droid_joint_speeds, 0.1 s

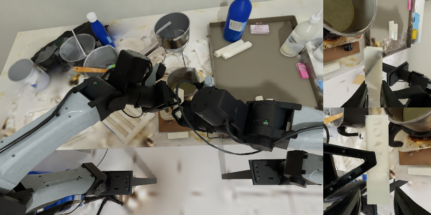R joints 67 71 50 -22 7 77, 172 8 236, 42 61 -67, -9 -71 -70, 42. L joints -38 79 59 -34 27 -47, 216 22 237, 10 -69 -71, -9 -72 69, 18. Camera -8 8 727, 39 10 -92, -5 -99 -14

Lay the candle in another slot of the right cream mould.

[0.03, -0.23, 0.05, -0.29, 0.02, 0.02, 0.57, 0.00, 0.00, 0.00, 0.00, 0.00, 0.00, 0.96]
